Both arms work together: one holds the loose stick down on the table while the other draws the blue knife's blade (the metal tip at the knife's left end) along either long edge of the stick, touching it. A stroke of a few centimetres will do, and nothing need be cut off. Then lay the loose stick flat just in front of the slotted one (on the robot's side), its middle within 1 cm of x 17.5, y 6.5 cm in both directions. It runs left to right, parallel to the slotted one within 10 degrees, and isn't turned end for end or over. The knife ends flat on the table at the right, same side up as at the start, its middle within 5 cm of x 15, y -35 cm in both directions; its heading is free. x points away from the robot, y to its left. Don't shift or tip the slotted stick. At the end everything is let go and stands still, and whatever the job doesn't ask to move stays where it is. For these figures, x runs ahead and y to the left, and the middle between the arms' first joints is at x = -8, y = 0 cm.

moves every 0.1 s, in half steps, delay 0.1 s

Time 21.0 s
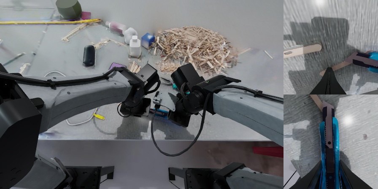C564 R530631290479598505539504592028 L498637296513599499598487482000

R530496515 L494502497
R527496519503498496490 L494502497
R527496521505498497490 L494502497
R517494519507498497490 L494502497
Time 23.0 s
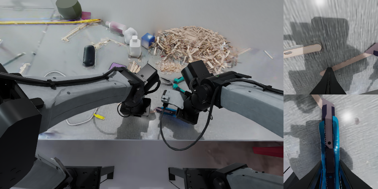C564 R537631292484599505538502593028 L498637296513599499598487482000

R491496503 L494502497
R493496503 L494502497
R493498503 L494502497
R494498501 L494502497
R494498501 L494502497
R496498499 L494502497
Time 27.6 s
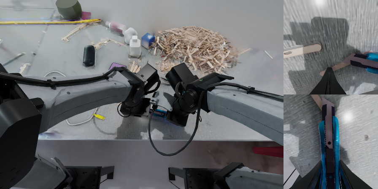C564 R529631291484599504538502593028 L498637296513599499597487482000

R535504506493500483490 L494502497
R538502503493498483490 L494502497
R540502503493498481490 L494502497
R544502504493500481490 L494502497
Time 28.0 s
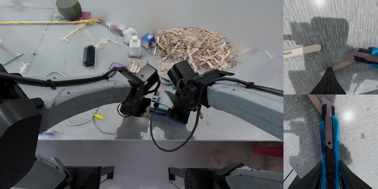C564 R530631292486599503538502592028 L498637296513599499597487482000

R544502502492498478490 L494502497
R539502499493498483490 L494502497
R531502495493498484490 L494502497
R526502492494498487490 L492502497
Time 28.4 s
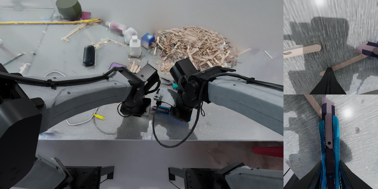C564 R533631294490599503538502592028 L498637296513599499598487482000

R524502492494498487490 L494502497
R524502492494498487490 L494502497
R524502492494498487490 L492502497
R522504492494498489490 L492502497
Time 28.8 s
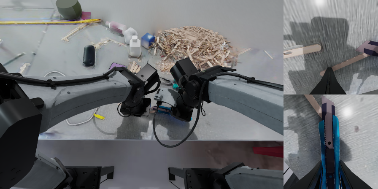C564 R534631294491600503538501592028 L498637296513599499597487482000

R516504491493500491490 L494502497
R512504488493500493490 L494502497
R510504488495500495490 L494502497
R510506488495500495490 L492502497
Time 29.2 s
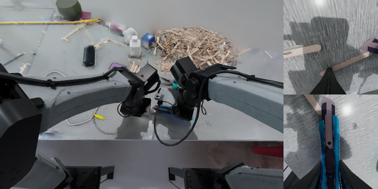C564 R535631294493600502538501593028 L498637296513599499597487482000

R508506487 L492502497
R508506487 L492502497
R506506489 L492502497
R506506489 L492502497
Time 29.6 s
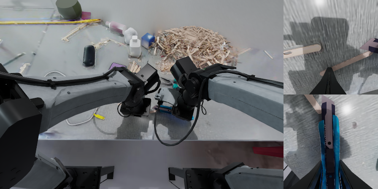C564 R536631294494600502538500593028 L498637296513599499597487482000

R504506489 L492502497
R504504489 L492502497
R502504490 L492502497
R499504494 L492502497
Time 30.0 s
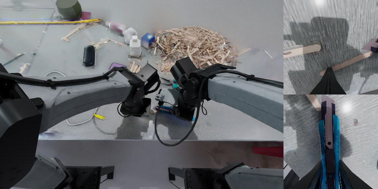C564 R537631293497600501538501593028 L499637296513599499597487482000

R494502497 L492502497
R492500499 L492502497
R492498501 L492502497
R490498500 L492502497
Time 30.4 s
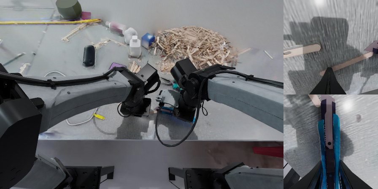C564 R538632293498600500538501592028 L499637296513599499597487482000

R492498501 L492504497
R493498503 L492502497
R501476504 L492502497
R507454507 L492504497
R547448508505500509490 L492502499
R580444520513502517490 L492502499
R603448536526504525490 L492490497
R609456537530498526490 L492476497
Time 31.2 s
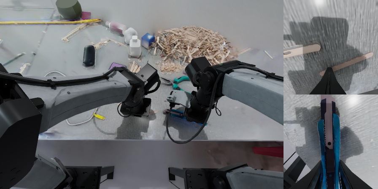C564 R552627289495600493545508589028 L499637296513599499597487482000

R609466537530492526490 L496472499503532507514
R610468542532488524490 L500468500505566509508
R610474544533486522490 L504470501506592511510
R609478548533484518490 L504472503508606512500
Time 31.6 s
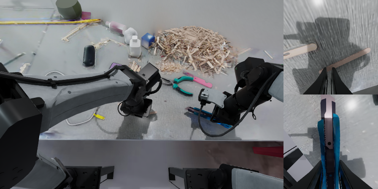C564 R572626286482598496549512586028 L500635295511599497592489462009

R600490554532484512490 L500476500510612512510
R596502557532484504490 L498476502510616512507
R578512556531484497490 L499476504510618512510
R569518559532488493490 L503478507510618512507
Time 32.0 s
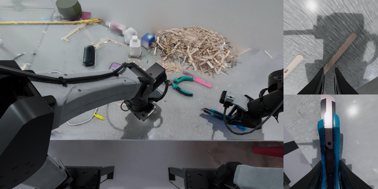C564 R585630285473596496546516587028 L501635294505600496559494420022

R552518562532490491490 L501488506508596510506
R542518562530494489490 L499496506507574507500
R532508558528496489490 L497494506503546505500
R527500553526498490490 L497490508504528503500
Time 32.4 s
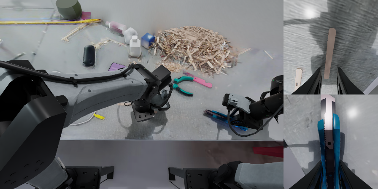C564 R588634287473596498543514589028 L501636294500600497527497404027

R526492551524500490490 L501484506504516501500
R524490549524502492490 L501482506504510499500
R524490547522502492490 L501482506502506498500
R522490547522502492490 L501482506
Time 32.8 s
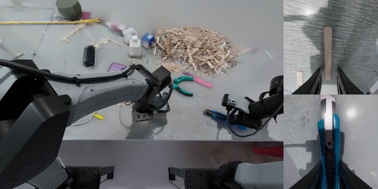C564 R588635288473596500542512590028 L501637294499600497519497402027

R521490542519502493490 L501484506
R518490536516502493490 L501484506
R516490527513500494490 L501484504
R513490519509500495490 L502486502
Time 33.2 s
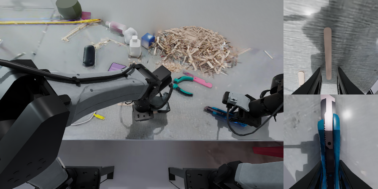C564 R590635292475597506542505590028 L501636294499600498517498401027

R508492510 L500490502
R504494503 L500490502
R500496500 L502492500
R498496498 L502494500
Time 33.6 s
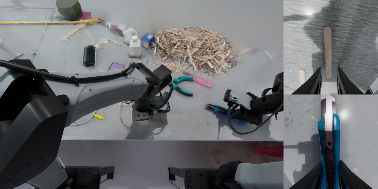C564 R591634293476597509543502590028 L501635294499600498517498401027

hold
hold
hold
hold
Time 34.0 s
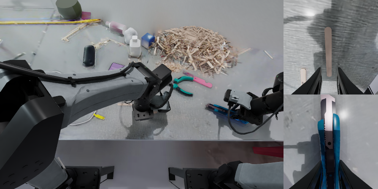C564 R591634293477597509542501591028 L501635294500600498517498401027

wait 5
R498508498 L500506502
R498514498 L498512502
R498516498 L498518502
R498520498 L496524499
R498520498498500500528 L492528499
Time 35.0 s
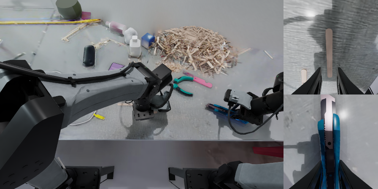C564 R591634293477597510542501591028 L502635295501600499517499401027

R498518498498500502528 L490532498
R498516498498500502524 L492526499
R499516496 L492524499
R501488496498500502510 L492520499
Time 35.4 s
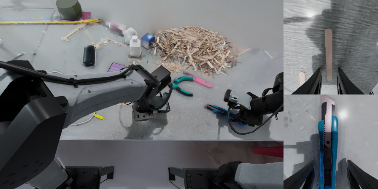C564 R591634294477597510542501591055 L501636295501600499517499401027

R503460494498500502510 L492520499
R510426492498500502521 L490520496
R518400491500502500516 L490520496
R521386483498502500526 L490518496
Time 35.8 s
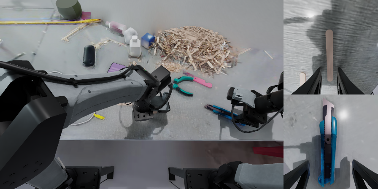C564 R594625294478597511543500590080 L501637295501600500517499401027

R517386474493500503518 L494514499
R505426472491498507509 L496512499
R495464473491498507500 L496512499
R486494475489498506500 L496512499
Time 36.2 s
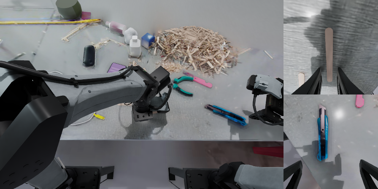C564 R597611294478597512543499590097 L501637294501600499517499401027

R489498484493498505500 L496512499
R496498489 L496514499
R497498491 L496512499
R499500496 L496512499
